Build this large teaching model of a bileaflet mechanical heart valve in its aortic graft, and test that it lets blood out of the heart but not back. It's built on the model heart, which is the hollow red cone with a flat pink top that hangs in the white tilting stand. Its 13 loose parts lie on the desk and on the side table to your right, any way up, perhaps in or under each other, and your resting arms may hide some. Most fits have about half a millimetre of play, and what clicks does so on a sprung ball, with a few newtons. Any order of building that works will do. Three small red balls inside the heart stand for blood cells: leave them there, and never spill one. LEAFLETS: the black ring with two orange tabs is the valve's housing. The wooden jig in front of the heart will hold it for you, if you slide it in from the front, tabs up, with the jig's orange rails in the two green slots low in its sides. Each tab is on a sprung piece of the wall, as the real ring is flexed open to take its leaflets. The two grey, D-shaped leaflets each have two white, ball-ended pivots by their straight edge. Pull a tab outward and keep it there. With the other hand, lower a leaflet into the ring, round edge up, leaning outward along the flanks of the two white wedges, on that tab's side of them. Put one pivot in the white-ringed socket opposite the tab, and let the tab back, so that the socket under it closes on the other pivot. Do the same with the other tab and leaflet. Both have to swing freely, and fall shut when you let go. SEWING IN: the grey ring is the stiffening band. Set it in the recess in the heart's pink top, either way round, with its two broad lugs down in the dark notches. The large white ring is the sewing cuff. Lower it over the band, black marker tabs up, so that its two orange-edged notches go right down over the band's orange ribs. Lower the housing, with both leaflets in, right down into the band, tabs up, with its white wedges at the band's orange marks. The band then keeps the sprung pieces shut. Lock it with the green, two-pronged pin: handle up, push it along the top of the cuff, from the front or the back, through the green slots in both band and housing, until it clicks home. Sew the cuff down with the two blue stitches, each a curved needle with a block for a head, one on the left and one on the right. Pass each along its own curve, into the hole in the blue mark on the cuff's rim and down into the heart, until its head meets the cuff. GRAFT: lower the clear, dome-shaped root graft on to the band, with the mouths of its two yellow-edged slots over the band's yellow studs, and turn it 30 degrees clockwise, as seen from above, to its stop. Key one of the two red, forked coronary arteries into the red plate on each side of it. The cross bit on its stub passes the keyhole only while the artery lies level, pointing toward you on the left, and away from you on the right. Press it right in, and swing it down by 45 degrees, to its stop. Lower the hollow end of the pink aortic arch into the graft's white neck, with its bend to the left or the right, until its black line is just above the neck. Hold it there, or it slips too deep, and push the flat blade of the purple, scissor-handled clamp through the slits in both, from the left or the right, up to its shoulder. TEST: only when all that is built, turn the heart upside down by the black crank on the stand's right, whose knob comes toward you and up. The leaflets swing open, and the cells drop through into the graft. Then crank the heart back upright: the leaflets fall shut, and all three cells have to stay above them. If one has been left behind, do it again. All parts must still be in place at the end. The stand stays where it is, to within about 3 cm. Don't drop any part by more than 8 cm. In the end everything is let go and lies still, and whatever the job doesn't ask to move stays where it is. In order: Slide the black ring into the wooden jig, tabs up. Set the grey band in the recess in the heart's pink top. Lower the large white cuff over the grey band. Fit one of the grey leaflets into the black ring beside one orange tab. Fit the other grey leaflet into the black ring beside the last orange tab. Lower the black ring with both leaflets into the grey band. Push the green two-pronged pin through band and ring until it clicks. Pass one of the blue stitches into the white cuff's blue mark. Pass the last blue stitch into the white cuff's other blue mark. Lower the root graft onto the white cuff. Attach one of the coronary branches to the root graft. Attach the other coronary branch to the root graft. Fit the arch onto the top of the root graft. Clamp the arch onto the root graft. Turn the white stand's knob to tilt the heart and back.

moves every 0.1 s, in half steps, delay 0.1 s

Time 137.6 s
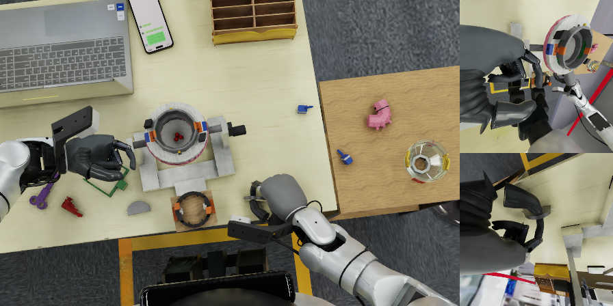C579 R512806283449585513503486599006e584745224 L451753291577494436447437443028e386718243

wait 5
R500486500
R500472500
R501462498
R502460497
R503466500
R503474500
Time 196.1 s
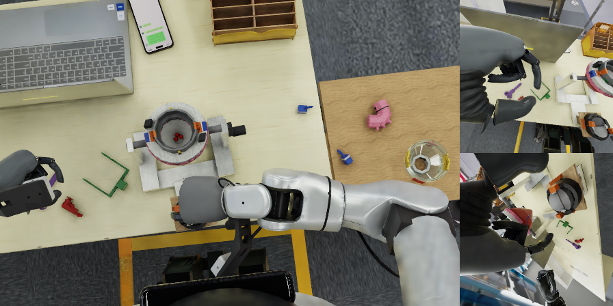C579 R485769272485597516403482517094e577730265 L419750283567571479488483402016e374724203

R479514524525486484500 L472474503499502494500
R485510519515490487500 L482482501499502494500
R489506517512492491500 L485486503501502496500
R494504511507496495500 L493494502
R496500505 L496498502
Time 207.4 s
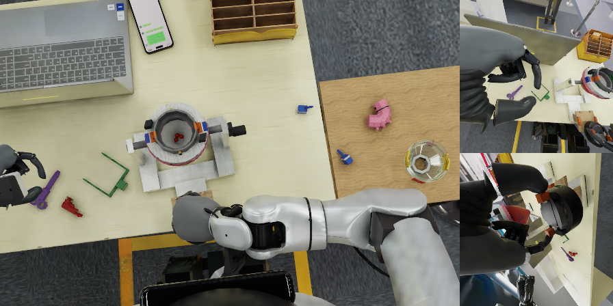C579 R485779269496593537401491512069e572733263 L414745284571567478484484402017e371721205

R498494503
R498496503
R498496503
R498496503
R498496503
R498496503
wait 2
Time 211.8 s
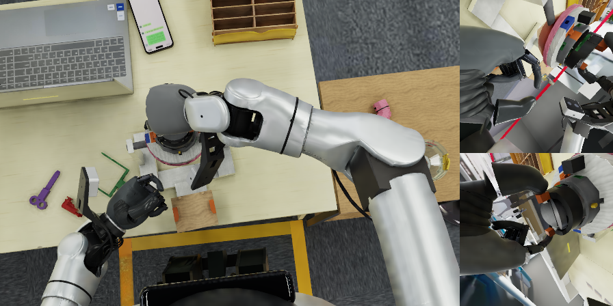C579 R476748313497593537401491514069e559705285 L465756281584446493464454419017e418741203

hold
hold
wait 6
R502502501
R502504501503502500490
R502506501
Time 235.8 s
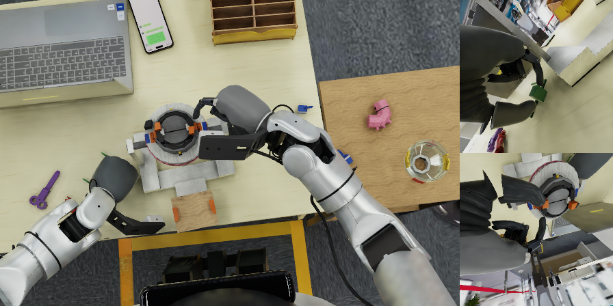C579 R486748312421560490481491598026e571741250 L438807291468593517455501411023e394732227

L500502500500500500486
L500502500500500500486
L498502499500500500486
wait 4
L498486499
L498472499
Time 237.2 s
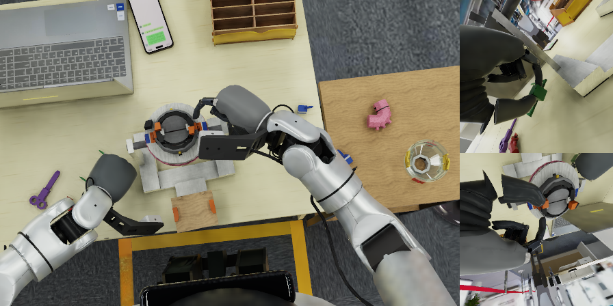C579 R486748312421560490481491598027e571741250 L439799291468593517455500411017e390730226

L499492504
L498494506
L499494504
L499494504
L499496504
L499498504
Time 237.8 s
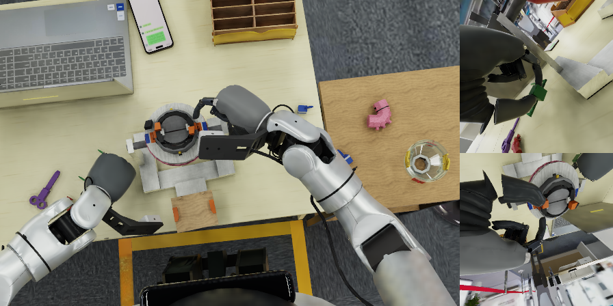C579 R486748312421560490481491598027e571741250 L438797291468593517455501411017e389730226

hold
hold
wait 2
R500500503497498500500 L497480498
R500500503496496499500 L492462494500500497490
R502498507494494495500 L492430484501506493490
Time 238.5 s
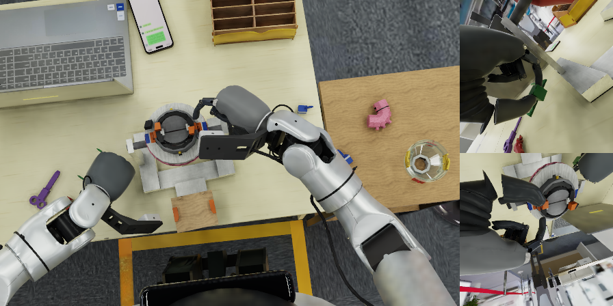C579 R486748312421560489480492598027e571741250 L438794291469593517455502411017e387729226

R502496507491490495500 L494408475499510492490
R504498511489488494500 L509394466499516492490
R509500512488486493500 L525390461499520494490
R510502513485484493500 L548392461501526496490
R513504513482484494500 L562398463502530494490
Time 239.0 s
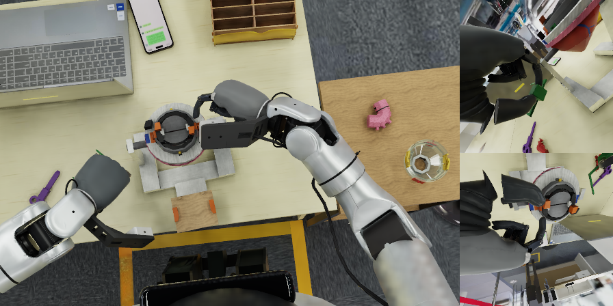C579 R486749313426562474469503595027e570738257 L442769284478596519444504417017e378723225

R513506513482486494500 L583410466502534494490
R514510511482486494500 L596420468502536497490
R514510511482488496500 L616432482504540498490
R516510512484490498500 L625444493507544498490
R515510510487492497500 L614472510510546500490
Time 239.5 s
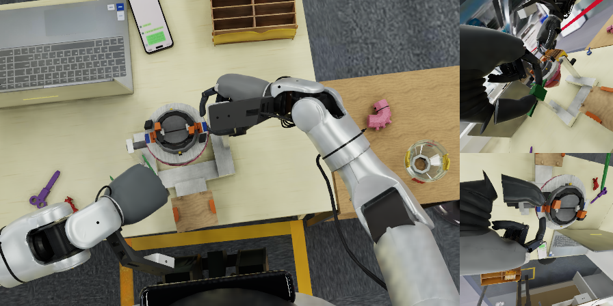C579 R490751316433559455458519589027e570732265 L465751275487596525421505439017e384721236

R514508508488494499500 L601498521510546503490
R512508507490496500500 L553522529508536506490
R511508506491496498500 L515534532508528506490
R508506503493496499500 L495532529505514507490
R505502504 L493520525e508510493
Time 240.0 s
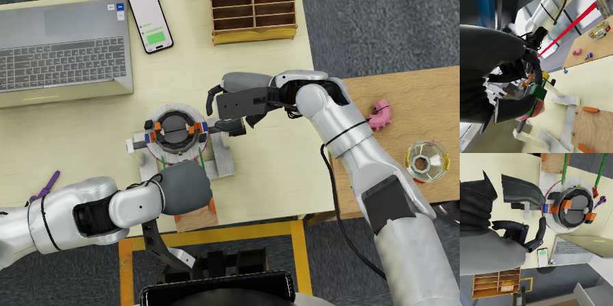C579 R493753317435555447454528585027e569729269 L480755280493594534405505468017e394716251

L499510512e506516489
L502510494
L502504494
L501502496
L501502496
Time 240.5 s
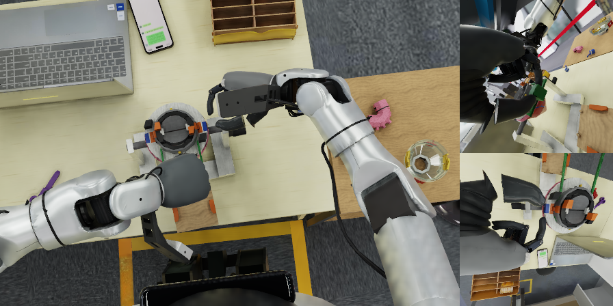C579 R493754317436554446454529584027e569728269 L479756283493594534405504468016e395717250

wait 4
L499502502
L498504503
L498504503
L496504505
L495506506498500499490
L496504505
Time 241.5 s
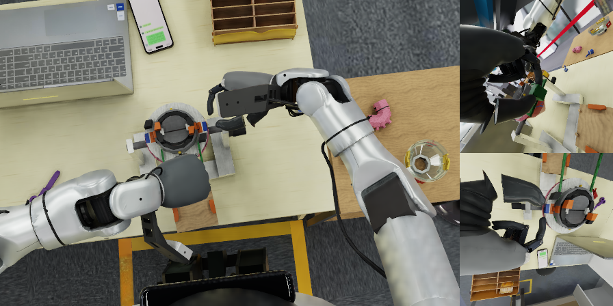C579 R493754317436554446454529584027e569728269 L479757283494594534405505469016e395717250

L495502503
L496500502
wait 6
L500500503
L498502506
L498502506
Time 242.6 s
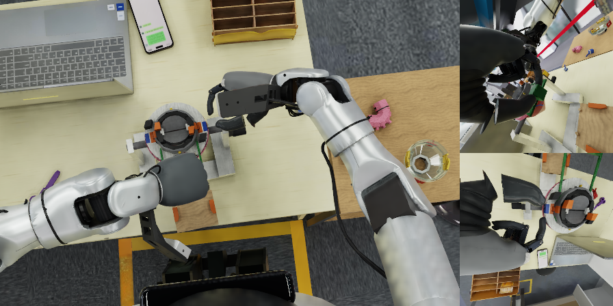C579 R493754317436554446454529584027e569728269 L479758283494594534405505469016e395717250

L498500506
L498500506
L499500507
L499500507
L499500507
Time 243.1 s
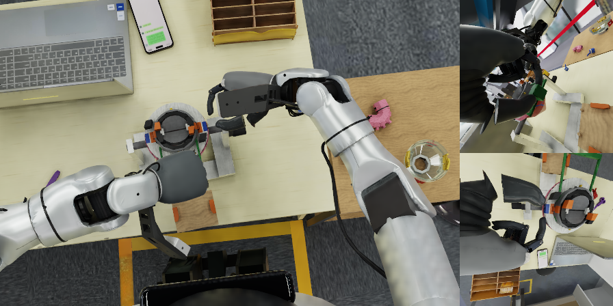C579 R493754317436554446454529584027e569728269 L478758284494594534405505469016e395717250

L498500509
L498500509
L499500507
L501500506
L499498504
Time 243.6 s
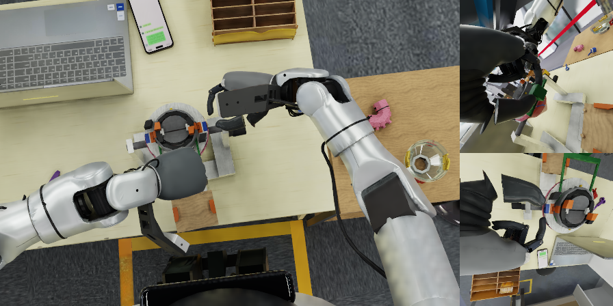C579 R493754317436554446454529584027e569728269 L478758286494594534405505469016e395717251

L499498504
L499500507
L501500506
hold
hold
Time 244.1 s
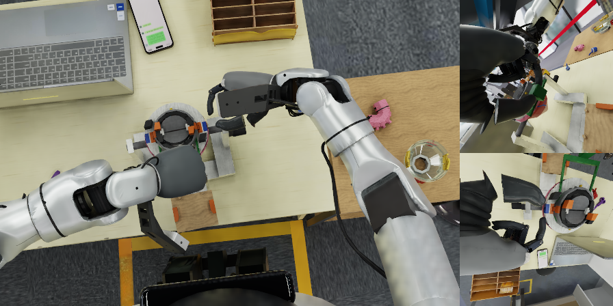C579 R493754317436554446454529584027e569728269 L478758287494594533405505469016e395716251

hold
L499498504
L498498506500502500490
L497500508
L498500509
L498500509
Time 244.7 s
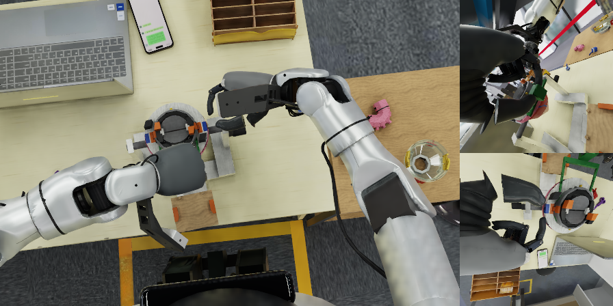C579 R493754317436554446454529584027e569728269 L477758288494594533405504470016e395716252

L499498507
L499498507
L498500509
L499500507
L499500507
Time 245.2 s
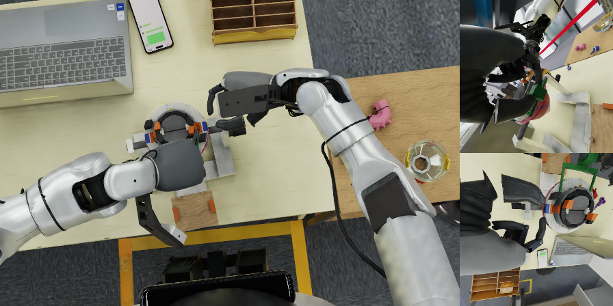C579 R493754317436554446454529584027e569728269 L477758290494594533405504470016e395715252

L498500509
L499498507
L499498507
L498500509
L497500510
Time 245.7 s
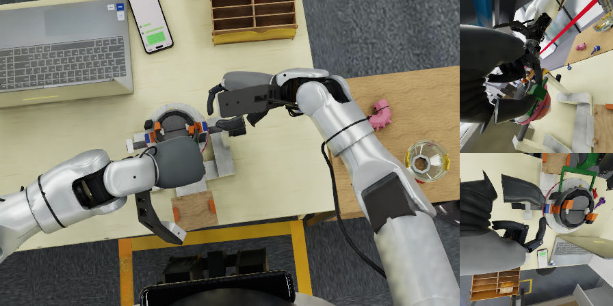C579 R493754317436554446454529584027e569728269 L477758291494594533405504470016e395715253

L497500510
L497500510
L498498509
L498498509
L497500510
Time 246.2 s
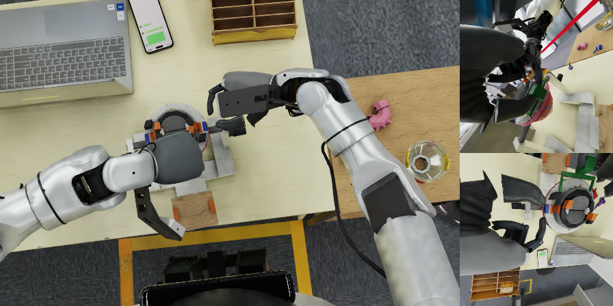C579 R493754317436554446454529584027e569728269 L476758293494594533405504470016e396714253

L498500509
L498500509
L497500510
L497500510
L498500509
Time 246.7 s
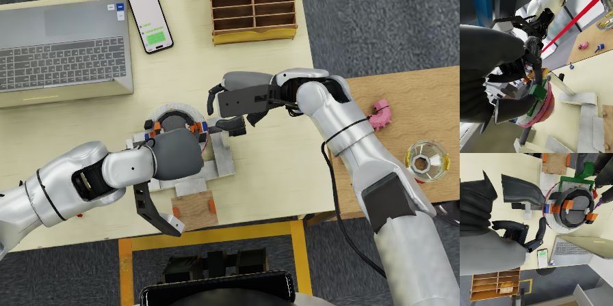C579 R493754317436554446454529584027e569728269 L476758295494594533405505470016e396714254

L498500509
L498500509
L499500507
L498498506
L498500506
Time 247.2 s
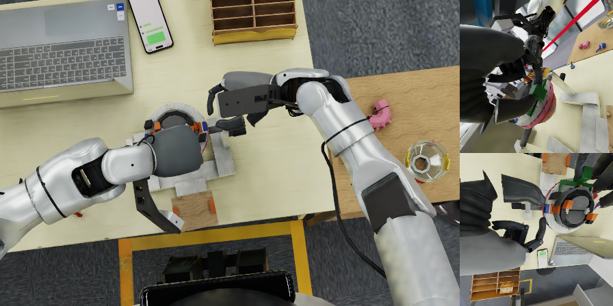C579 R493754317436554446454529584027e569728269 L476758296494594533405504470016e396714254

L498500509
L499500507
hold
hold
hold
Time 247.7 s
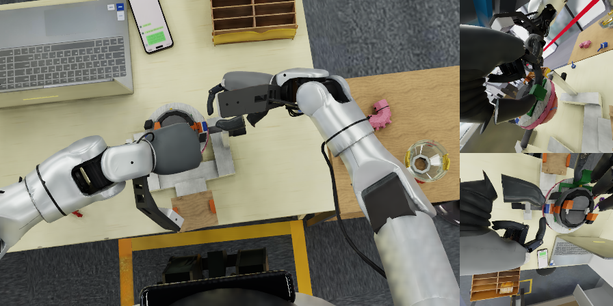C579 R493754317436554446454529584027e569728269 L476758297494594533405504470016e397713255

hold
L500500503
L499500504
L500500500
hold
L498500499
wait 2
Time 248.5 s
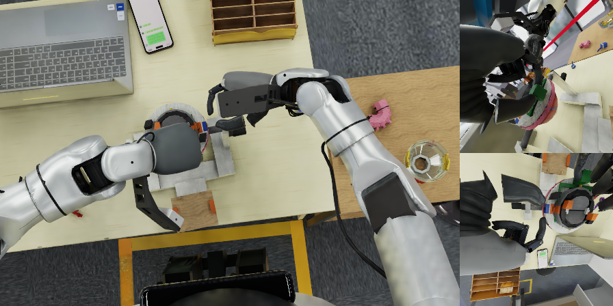C579 R493754317436554446454529584027e569728269 L476758297494594533405505470016e397713255

hold
L498500499500500500518
L500500500500500500518
L500500500500500500514
hold
hold
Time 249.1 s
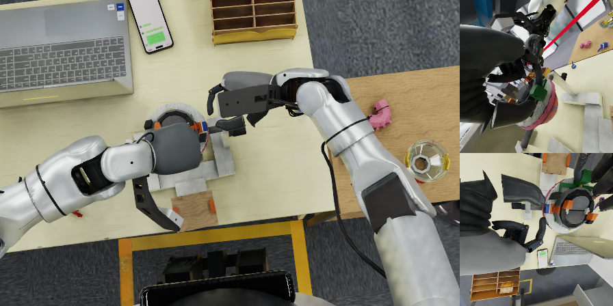C579 R493754317436554446454529584027e569728269 L476758297494594534405505470028e396713255

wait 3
L503500500
L502492497
L502484494
L503476492
L501474493
L502468491
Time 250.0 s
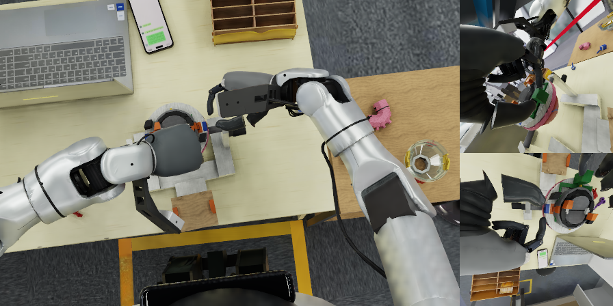C579 R493754317436554446454529584027e569728269 L476755295494594533405504470028e396713255

L502462491
L502466491
L501474493
L500488497
L499496502
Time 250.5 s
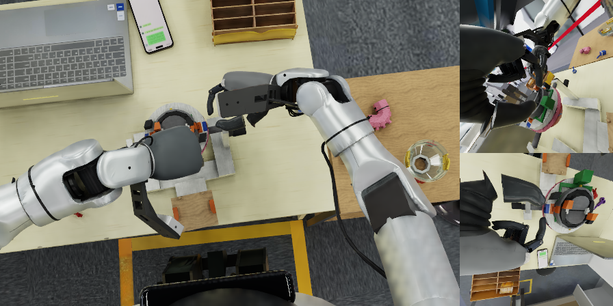C579 R493754317436554446454529584027e569728269 L477748293494594533405505470028e395711256

hold
hold
R512506504501508498500
R522510507504516498500
R545532510508532496505
R561548513511546493505
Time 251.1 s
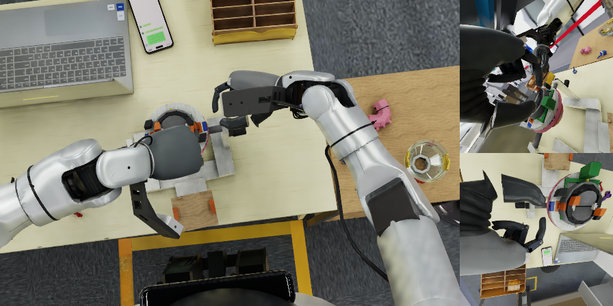C579 R497755319432557454462527589028e572731265 L476747293494594533405505470028e394711256

R575570505508554486505
R578578500508558483500
R586584491506558479505
R591586485503556480500
R595580476503552480500
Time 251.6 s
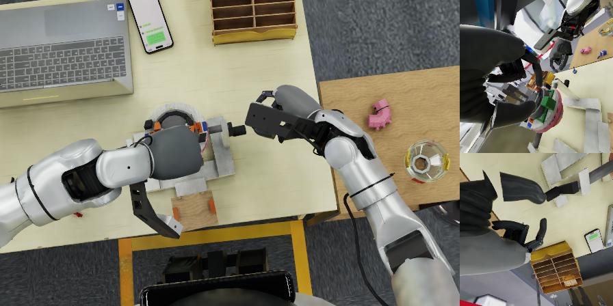C579 R517773322429570497515519597033e581742244 L476747293494594533405505470028e394711256

R599576468502550478500
R601568462503546477500
R600564457503542477500
R601556452502540478500
R602550448500538477500
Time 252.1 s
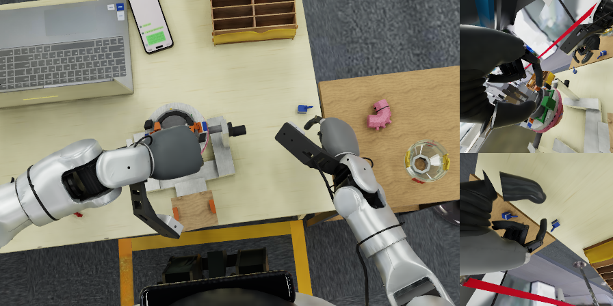C579 R543790315451582528558507581033e584745224 L476747293494594534405505470028e394711256

R595538450500532477500e487500432
R585530453500526480500e481500437
R568522459500522487500
R557516466501518488500
R540510475502512491500
